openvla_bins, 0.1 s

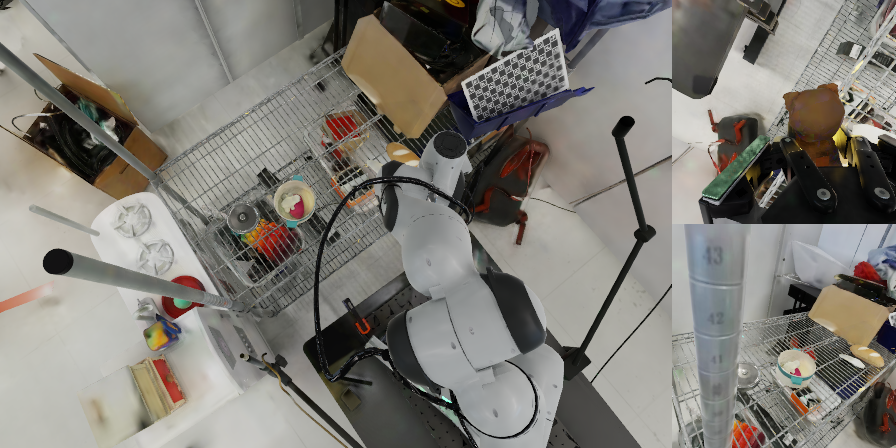R 241 -81 1228, 2 24 97, -92 -37 12, 44. Camera 1271, 0 -23 -97

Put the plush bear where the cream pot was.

122 120 130 131 127 125 10
